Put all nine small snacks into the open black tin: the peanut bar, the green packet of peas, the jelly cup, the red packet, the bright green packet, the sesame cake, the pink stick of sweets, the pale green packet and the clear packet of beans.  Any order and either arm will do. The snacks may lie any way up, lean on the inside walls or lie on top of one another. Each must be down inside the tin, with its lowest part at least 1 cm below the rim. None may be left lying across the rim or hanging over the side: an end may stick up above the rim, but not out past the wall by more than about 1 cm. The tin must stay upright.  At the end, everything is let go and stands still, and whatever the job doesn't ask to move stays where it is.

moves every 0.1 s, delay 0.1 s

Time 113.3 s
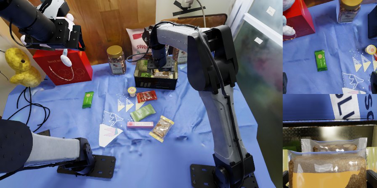C553 R517627376515598516598487487079 L438563344503586550600502491098

R499498501501500500509
hold
hold
hold
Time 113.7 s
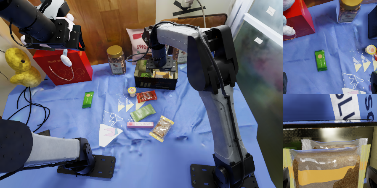C553 R517627376515597517598487487089 L438563344503586550600502491098

R498484501502500501500
R497469503504500501500
R496454505506500502500
R495452509508500503500
R498447507508500502500
R500442502507500502500
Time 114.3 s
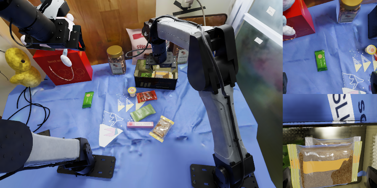C553 R516621377515597517598487487089 L438563344503586550600502491098

R501435502509500502500
R500447503509500502500
R510452494507500501509
R519454485505500499509
